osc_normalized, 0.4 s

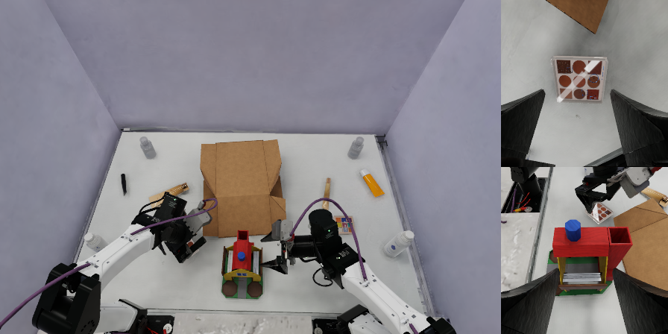R 183 -58 161, 3 96 -26, 100 -3 1, 66. L 243 206 41, 25 -24 -94, -77 -64 -4, 86. Camera -86 -35 980, 56 2 -83, 2 -100 -1

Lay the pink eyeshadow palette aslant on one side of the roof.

[-0.024, 0.070, 0.108, -0.157, 0.003, 0.007, -0.16, 0.006, -0.007, -0.051, 0.023, 0.047, -0.003, -1.00]
